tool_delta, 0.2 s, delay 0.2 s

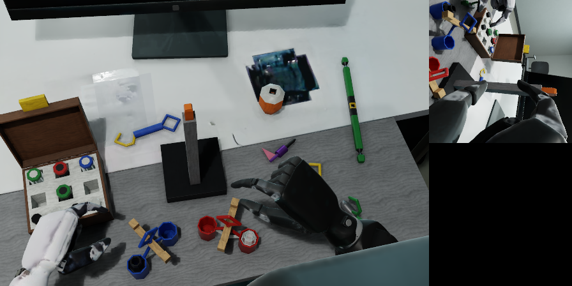R 39 648 264, -89 35 30, -28 -93 25, 37, tips 3 86 174, 5 145 186, -7 91 119, -27 92 121, -46 95 119. L -186 756 251, 73 61 32, -15 -32 93, 42, tips 14 98 165, 16 163 170, 22 103 108, 41 105 108, 58 110 104. Camera 868, 0 88 48, 100 0 0

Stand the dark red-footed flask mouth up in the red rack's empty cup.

R500500500500500500505t500501500i500500500 L529554453473526471500t500501500i500500500
